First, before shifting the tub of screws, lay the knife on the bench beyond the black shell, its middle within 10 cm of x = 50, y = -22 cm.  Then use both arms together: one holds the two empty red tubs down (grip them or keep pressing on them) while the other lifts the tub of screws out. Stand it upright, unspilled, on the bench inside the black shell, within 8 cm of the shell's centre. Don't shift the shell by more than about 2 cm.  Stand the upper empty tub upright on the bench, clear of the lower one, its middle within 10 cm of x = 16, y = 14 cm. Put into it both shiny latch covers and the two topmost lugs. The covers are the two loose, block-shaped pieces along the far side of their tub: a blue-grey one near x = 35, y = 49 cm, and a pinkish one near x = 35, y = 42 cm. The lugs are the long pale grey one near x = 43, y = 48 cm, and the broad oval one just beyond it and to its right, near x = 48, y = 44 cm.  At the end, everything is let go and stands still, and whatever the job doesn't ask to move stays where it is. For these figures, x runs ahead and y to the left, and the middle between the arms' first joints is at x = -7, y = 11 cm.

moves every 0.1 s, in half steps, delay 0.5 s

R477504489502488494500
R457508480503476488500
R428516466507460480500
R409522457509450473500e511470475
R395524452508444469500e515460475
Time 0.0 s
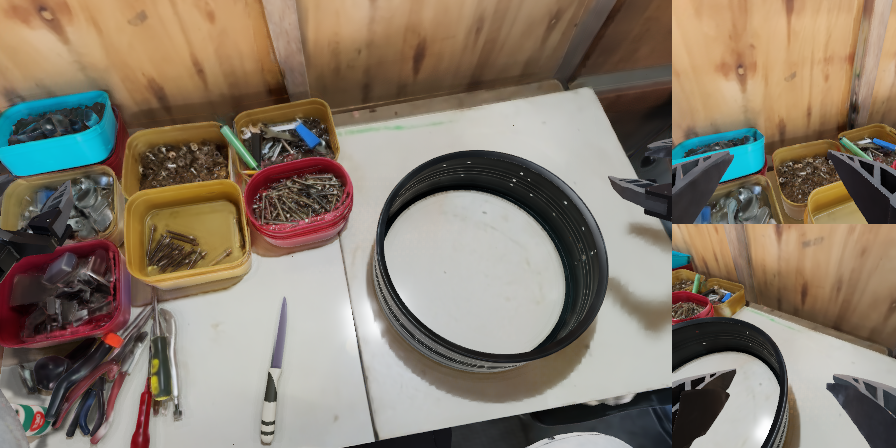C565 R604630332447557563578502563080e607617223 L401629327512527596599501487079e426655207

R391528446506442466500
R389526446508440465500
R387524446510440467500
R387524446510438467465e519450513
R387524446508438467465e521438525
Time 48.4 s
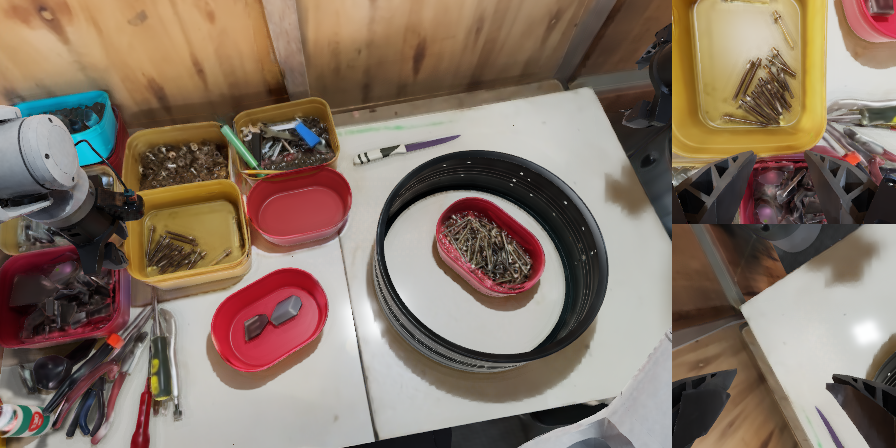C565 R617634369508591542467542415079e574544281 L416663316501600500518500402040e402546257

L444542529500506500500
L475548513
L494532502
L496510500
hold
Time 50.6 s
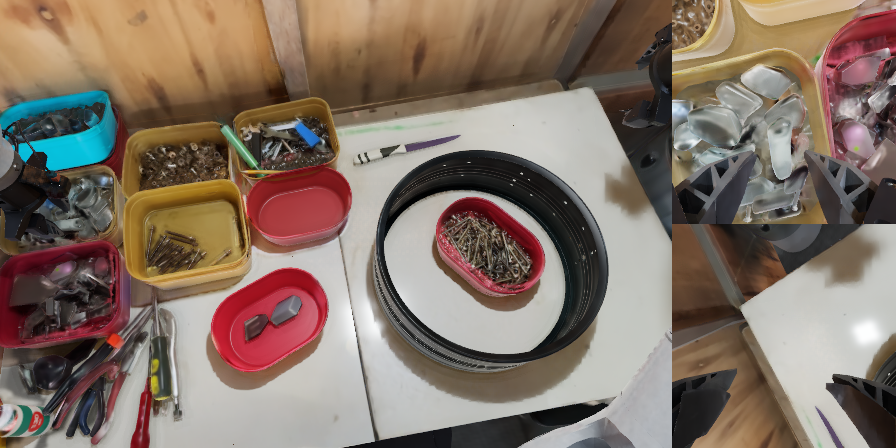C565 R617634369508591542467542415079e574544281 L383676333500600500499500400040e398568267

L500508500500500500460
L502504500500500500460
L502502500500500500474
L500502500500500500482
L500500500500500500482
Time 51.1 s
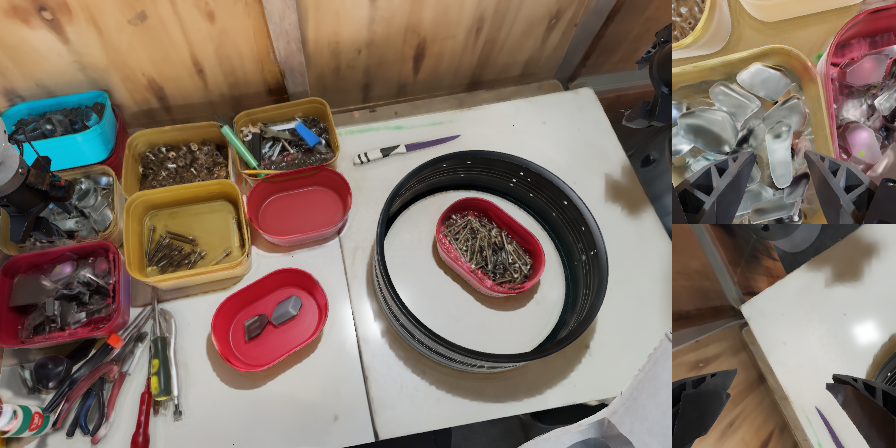C565 R617634369508591542467542415079e574544281 L382678333500600500499500400040e399570268

L502500500500500500482
L502474500
L502448500
L525422489502496502490
L555414475502492502490
L596442461500488500490
L615476450500484498490e486456459
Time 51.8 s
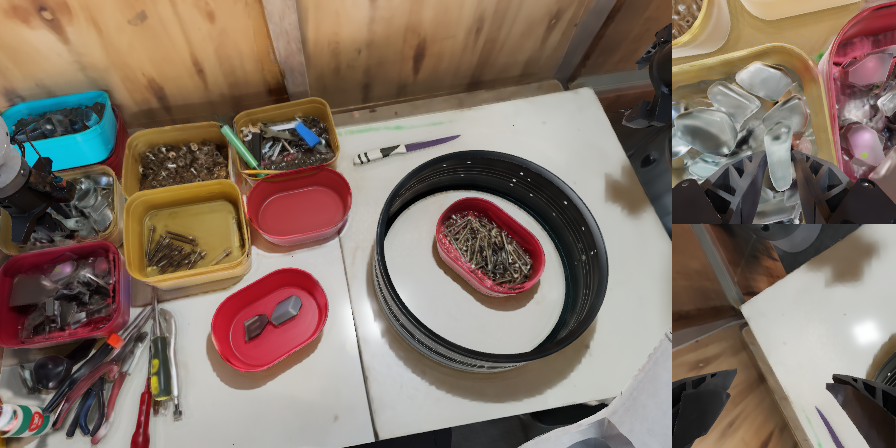C565 R617634369508591542467542415079e574544281 L382679333500600500499500400019e399571268

L629496441498484498490e484476467
L633496445500484496490
L635496444500486496490
L631498443500486498490
L631498443500486500490
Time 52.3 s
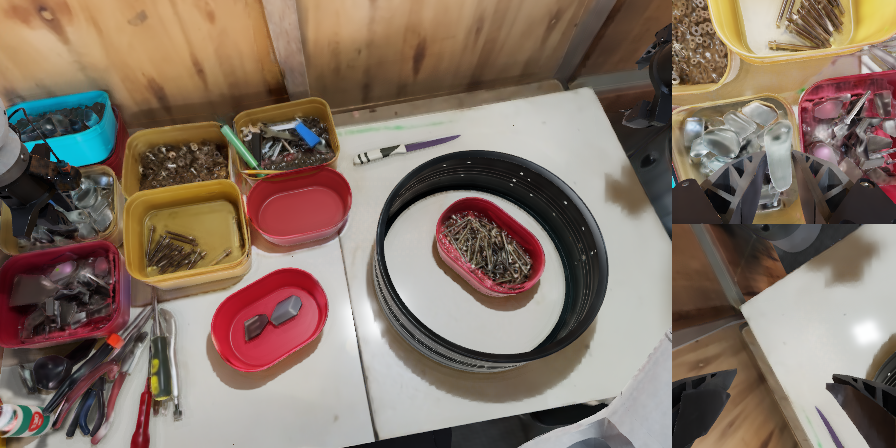C565 R617634369508591542467542415079e574544281 L393664329499600501506501400019e398556261

L631498443500486500490e501516514
L631498443500486498490e503526524
L633500441500484496490
L631500441498486498490
L631500441498486498490
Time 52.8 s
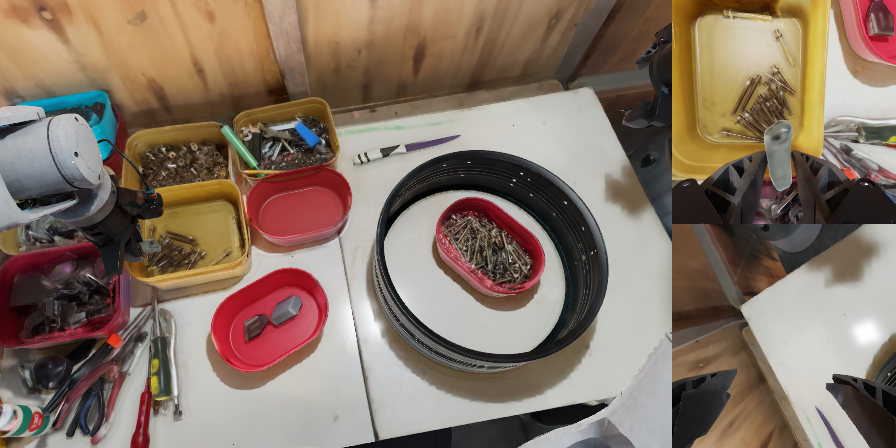C565 R617634369508591542467542415079e574544281 L428664313500600500525500403019e397552257

L629510445500486498490e587484555
L625520445500486500490e621460555
L578564464500492504490
L537602482
L509606487
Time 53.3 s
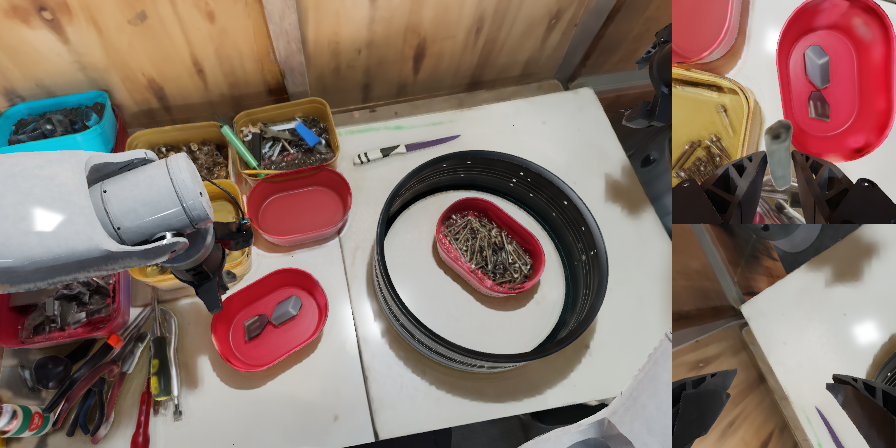C565 R617634369508591542467542415079e574544281 L459663300500600500541500409019e402558265

L502590492
L496562500e523532517
L496542498e521516511
L496518502500498502514
L498508500500498500511
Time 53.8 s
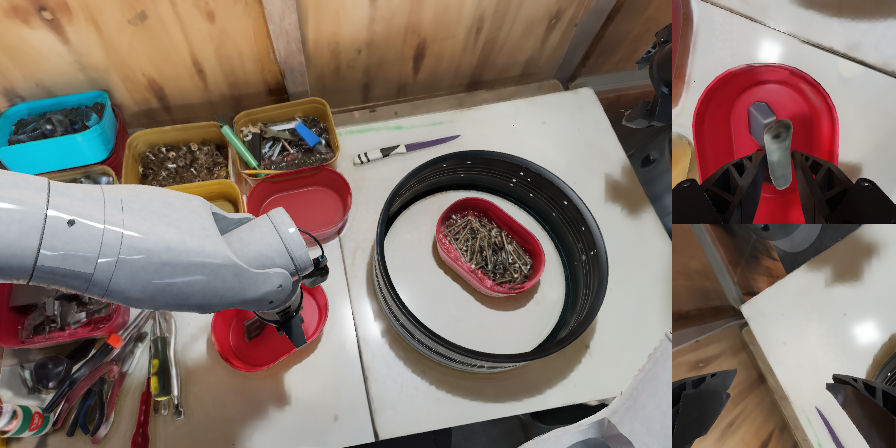C565 R617634369508591542467542415079e574544281 L481677290500600501548500412019e422560278

L498502502500498500509
hold
hold
hold
hold
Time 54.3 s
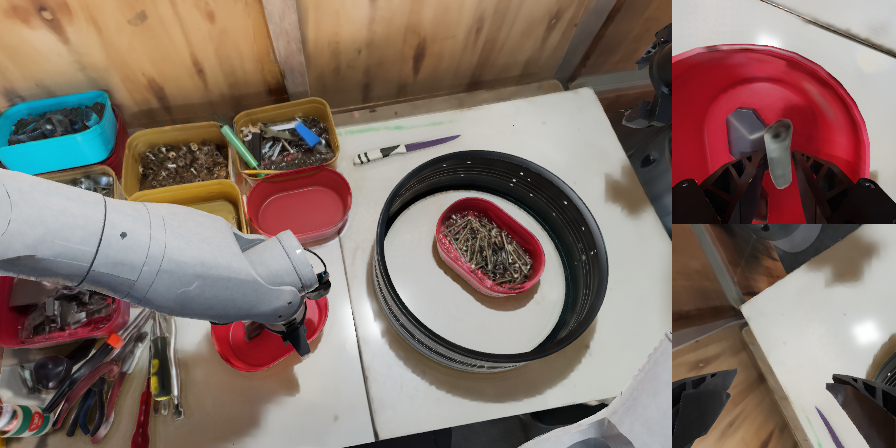C565 R617634369508591542467542415079e574544281 L481689290500600500549500413020e427567282

L500472500
L500444500
L502406504502502498517
L502382504502502498517
L465396528504490498510
L429420550506480498500e443438439
L395460566506474498500e437464445
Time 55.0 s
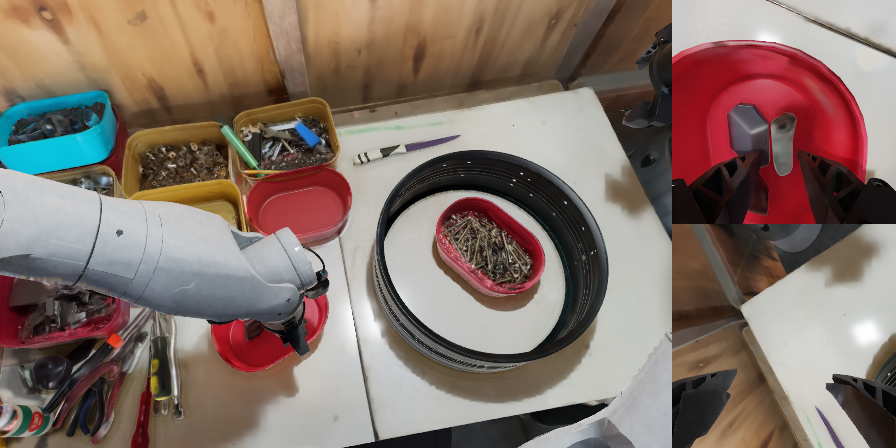C565 R617634369508591542467542415079e574544281 L481688290499600499550500413029e426566281

L382486573506470500500
L376498571502466500500
L378498571504468498500
L378498573504468498500e464502472
L378500571504466498500e481498481
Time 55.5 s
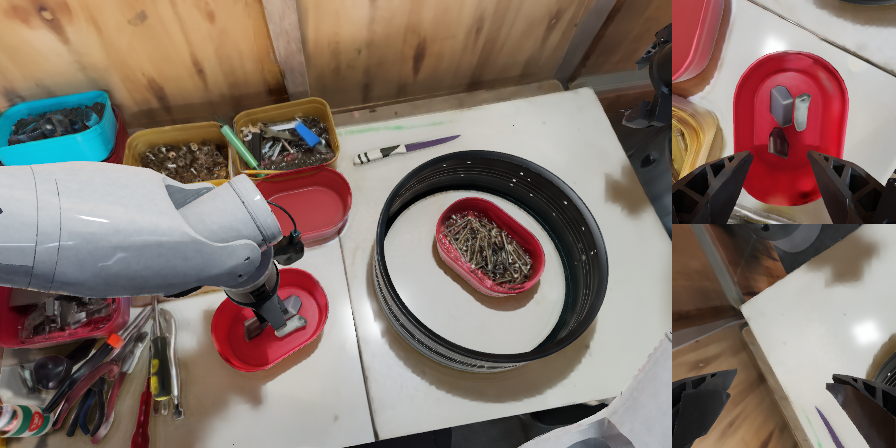C565 R617634369508591542467542415079e574544281 L472664296501600501557500418045e415550270

L372498577504466500500
L372498575504468500500
L374500573504468500500
L376500571504468498500e503516514
L376500573504468498500e511518523
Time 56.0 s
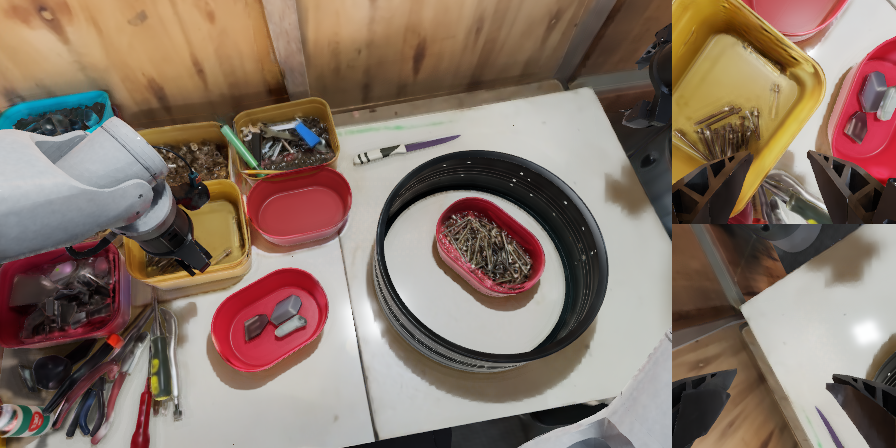C565 R617634369508591542467542415079e574544281 L442663313503600504577500436045e401551261

L370498573504468502500
L382508567504470502500
L393518562504472500500
L434536542502484500500
L467550522500492502500e520544533
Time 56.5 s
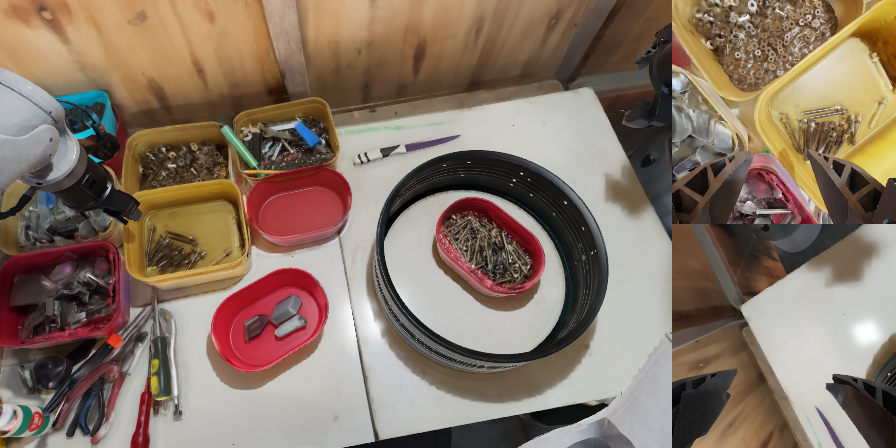C565 R617634369508591542467542415079e574544281 L412663331504600507592499460045e398556261

L494536506e517522519
L494512500
hold
hold
hold
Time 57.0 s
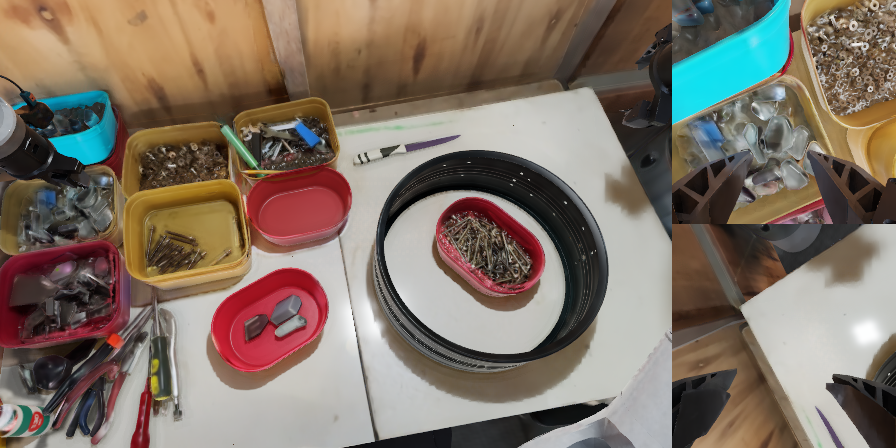C565 R617634369508591542467542415079e574544281 L389667345503599511598500480045e401566268

hold
L502506500
L500510500
L502514500500502500500
L502508502
L502508502e515500509
L500510502e517500511
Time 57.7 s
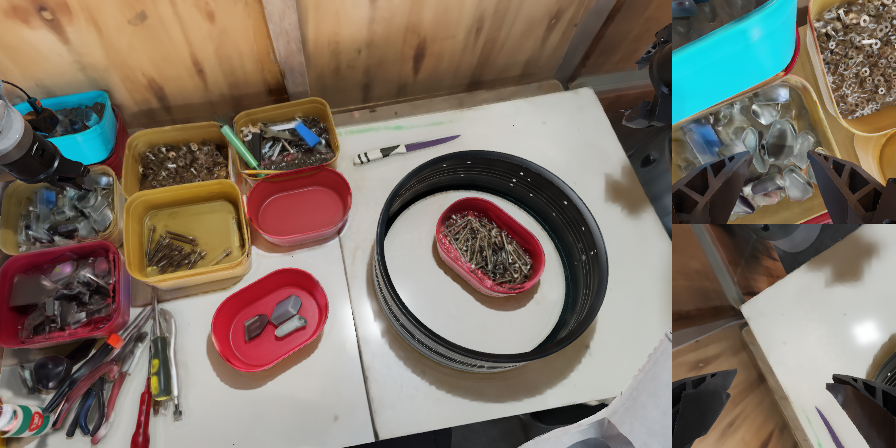C565 R617634369508591542467542415079e574544281 L388670346502599510598500481045e403569271

L496512498
L498508498
L502510500
L500512502
L500514502
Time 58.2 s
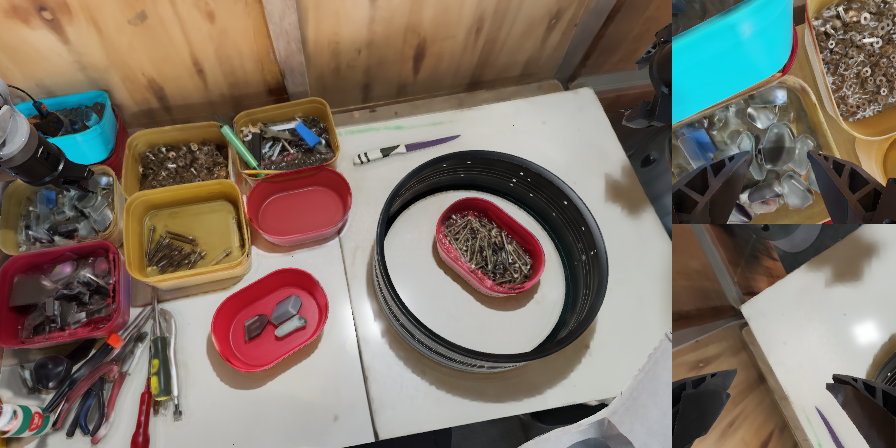C565 R617634369508591542467542415079e574544281 L388673346503599511598500480045e404570272

L502508502
L504508502e513502509
L504510504e515504509
L498512500
L498508500500502500460
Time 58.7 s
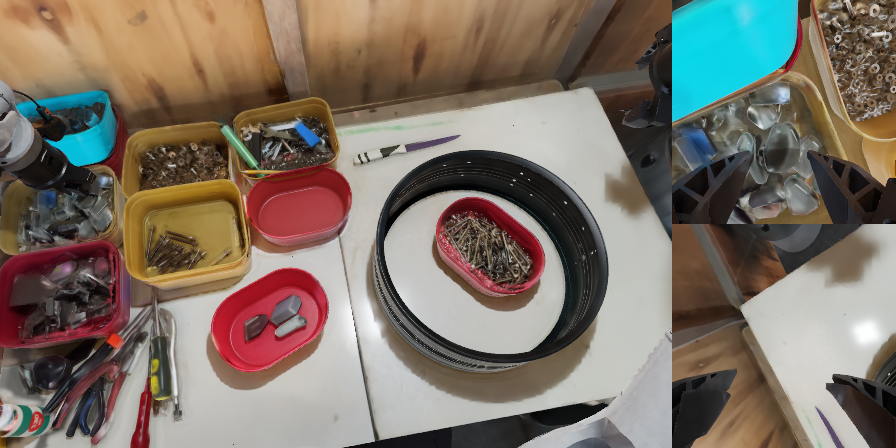C565 R617634369508591542467542415079e574544281 L388675346502599510598500480045e405571273

L500506498500502500460
L500502498500500500468
L500502498500500500470
L500502498498500500470
L500502498498500500470
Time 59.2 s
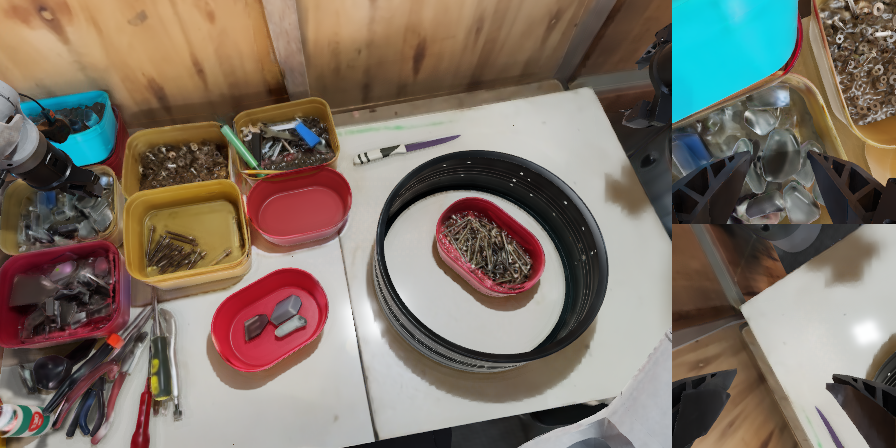C565 R617634369508591542467542415079e574544281 L388677347502599511598500479039e407572274

hold
hold
hold
L502476494
L502452492
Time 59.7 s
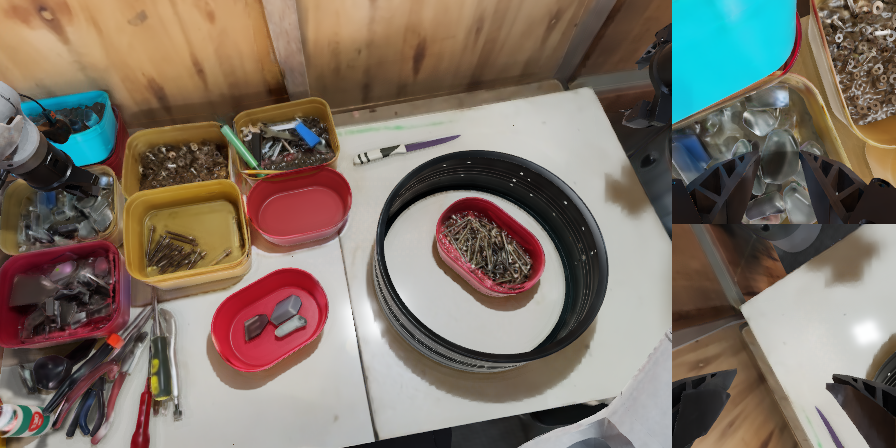C565 R617634369508591542467542415079e574544281 L388678347502599510598500479031e407572274

L523426481502508500490
L546418463500514500490
L581444441498522500490
L598472430498528502490
L612492422496532500490
L614492426498532500490
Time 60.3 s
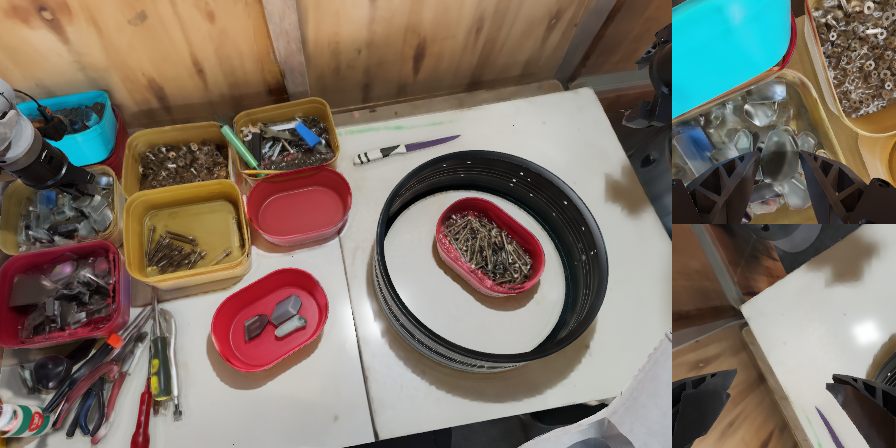C565 R617634369508591542467542415079e574544281 L389672345502600509597500478031e407567272

L612492426498532500490
L616494421496530498490
L612494424496530500490
L612496424498532502490
L612496424498532502490e518480493
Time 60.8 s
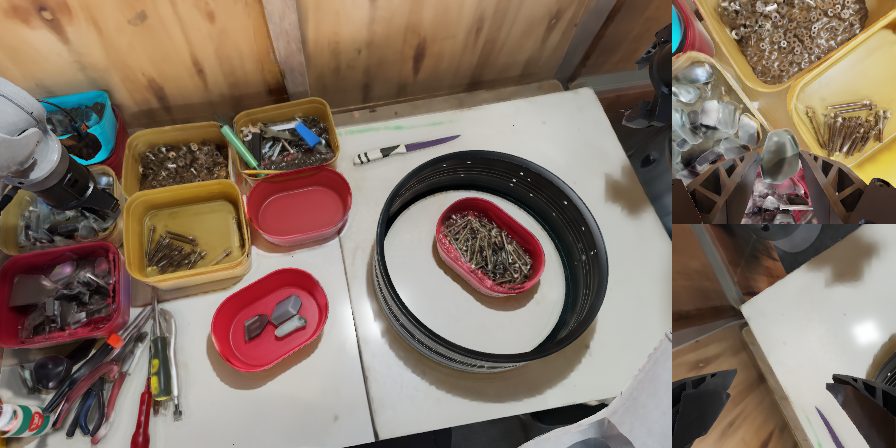C565 R617634369508591542467542415079e574544281 L407664331501600507591502460031e407549264

L612496424496532500490e518486499
L614494424496532500490
L612496424496532500490
L608510426496532500490
L602522430498532502490
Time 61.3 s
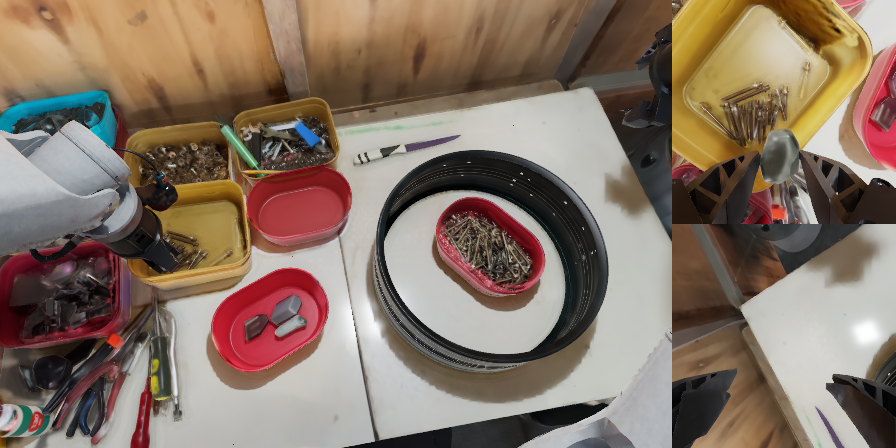C565 R617634369508591542467542415079e574544281 L436664309501600504576502435031e413539260

L569564450498522502490e543546558
L538598472498512500490e526578573
L517598485
L506580494
L500554502
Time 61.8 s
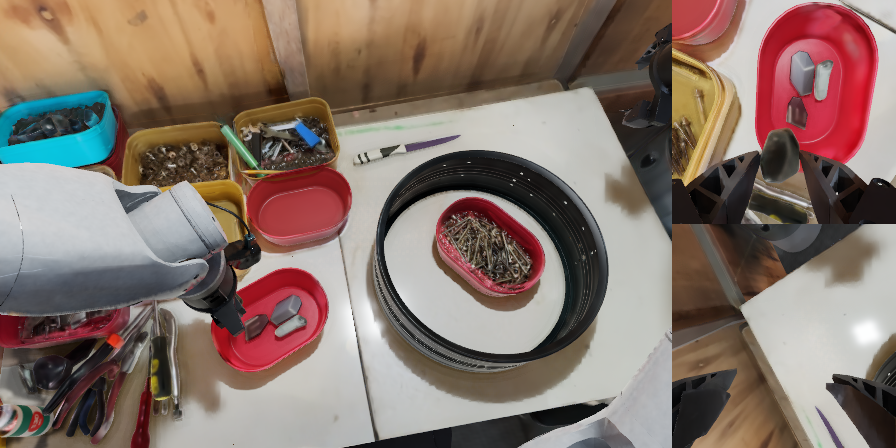C565 R617634369508591542467542415079e574544281 L463665291500600501555501417031e422538263

L500536500
L500518504500498500514
L500506504500498500510
L500504504500500500508
hold
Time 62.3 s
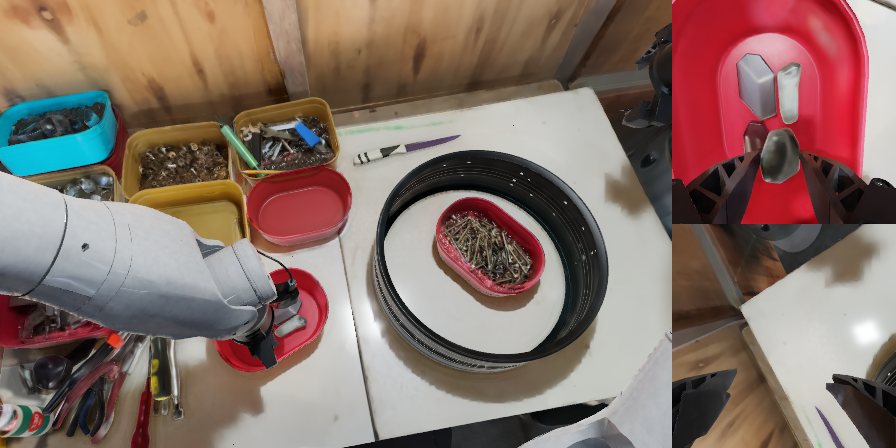C565 R617634369508591542467542415079e574544281 L470685285500600500548500412031e430551276

hold
hold
hold
hold
L500474500
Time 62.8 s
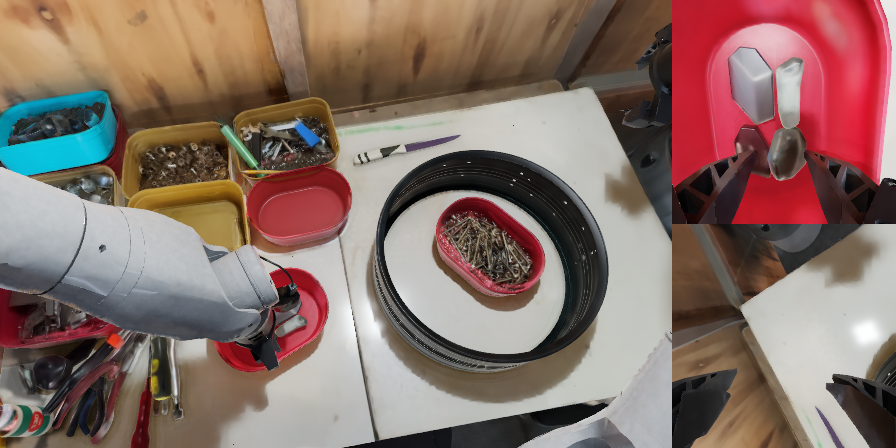C565 R617634369508591542467542415079e574544281 L470688285500600500549500413040e431554278

L500448500
L498412502
L494390504504500498500
L471384514510500491500e411432411
L447388515513500485500e378450389
L429408516515498481539
L419426517515498481539
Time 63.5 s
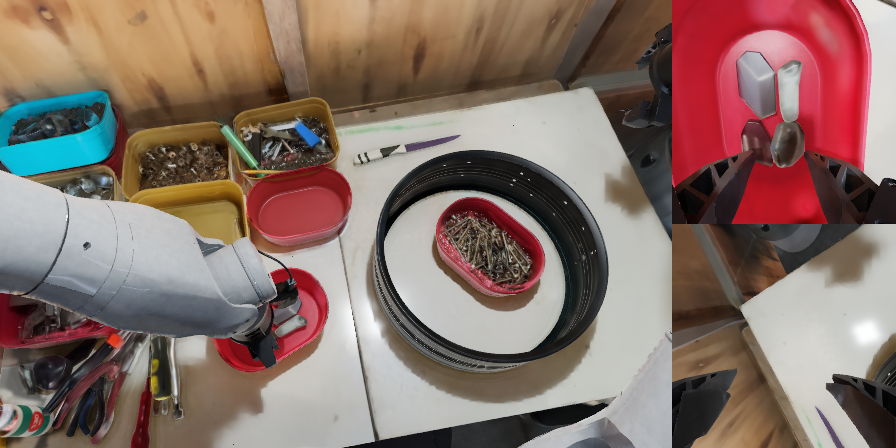C565 R617634369508591542467542415079e574544281 L470682285499600499549499413040e428549273

L433450512511498485526
L450462509509496489507
L474482503504498494500
L492494500
hold
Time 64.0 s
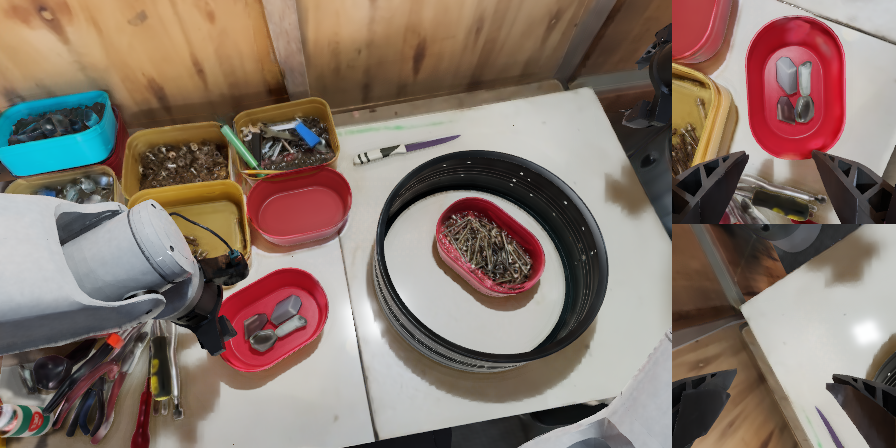C565 R617634369508591542467542415079e574544281 L458656289510599508548502412062e407537251

hold
hold
hold
hold
hold
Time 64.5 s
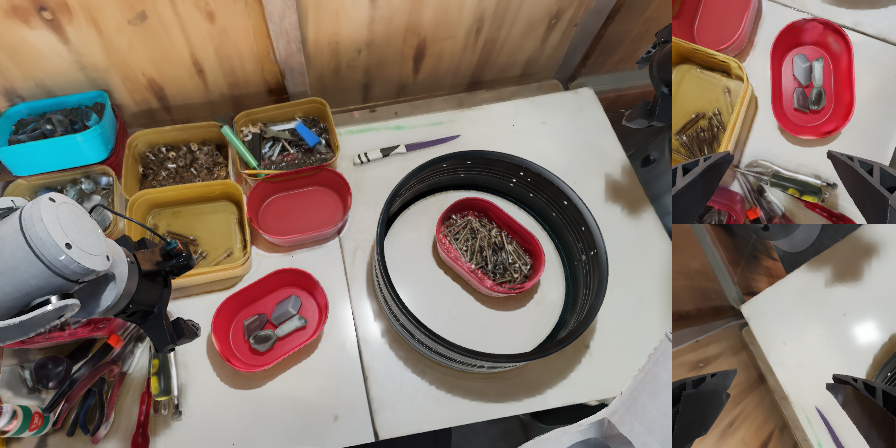C565 R617634369508591542467542415079e574544281 L450650290516598513549503413078e395538236

hold
hold
hold
hold
hold
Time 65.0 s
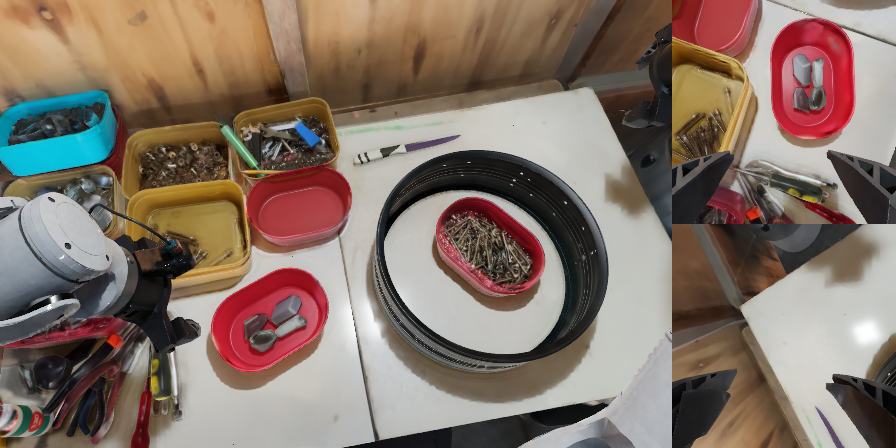C565 R617634369508591542467542415079e574544281 L450650290516598513549503413078e395538236

hold
hold
hold
hold
hold
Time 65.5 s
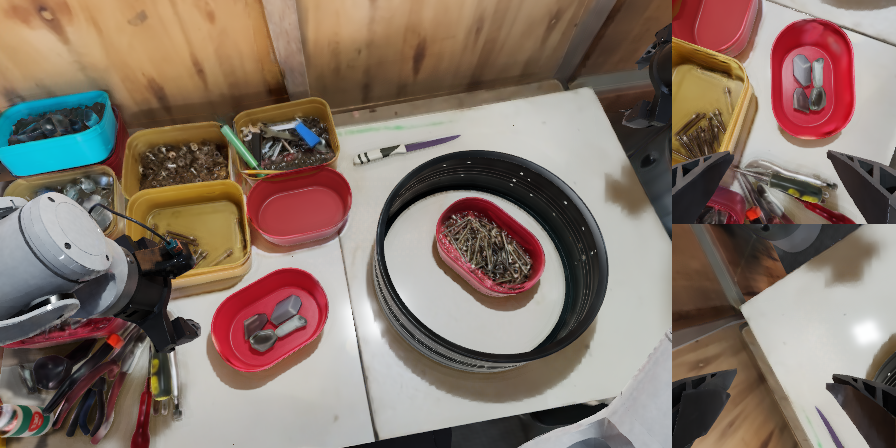C565 R617634369508591542467542415079e574544281 L450650290516598513549503413078e395538236

done
